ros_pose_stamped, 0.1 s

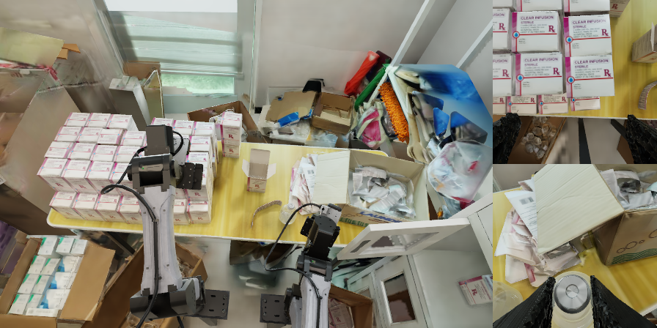R 265 -236 115, 80 -32 -51, -38 -93 -1, 31. L 277 203 301, 47 2 -88, 1 -100 -2, 92. Camera -107 10 970, 55 2 -84, 7 -100 2
right_pose: {position: {x: 0.2653, y: -0.2359, z: 0.1153}, orientation: {x: 0.853, y: -0.169, z: 0.486, w: 0.091}}
right_gripper: {position: 0.0314}
left_pose: {position: {x: 0.2766, y: 0.2034, z: 0.3009}, orientation: {x: -0.970, y: -0.005, z: -0.244, w: 0.009}}
left_gripper: {position: 0.0919}

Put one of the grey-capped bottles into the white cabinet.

right_pose: {position: {x: 0.2261, y: -0.2520, z: 0.1222}, orientation: {x: 0.838, y: -0.240, z: 0.481, w: 0.096}}
right_gripper: {position: 0.0000}
left_pose: {position: {x: 0.2764, y: 0.2033, z: 0.3009}, orientation: {x: -0.970, y: -0.005, z: -0.243, w: 0.009}}
left_gripper: {position: 0.0917}
